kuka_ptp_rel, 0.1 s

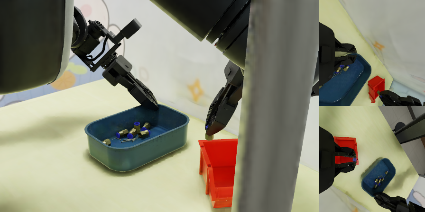R joints -42 -44 54 -95 10 -10 91, 354 -137 113, -31 30 -90, 66 75 3, 15. L joints 6 20 -11 -120 -7 55 -42, 416 117 59, 46 -55 -70, -71 -70 8, 6. Camera -210 -628 498, 60 69 -41, 76 -65 0

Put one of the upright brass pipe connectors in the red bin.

R: PTP_REL {A1 -2.59, A2 -0.58, A3 2.81, A4 3.24, A5 -1.79, A6 -3.66, A7 -0.73}
R: GRIP(0.0)
L: GRIP(1.3)
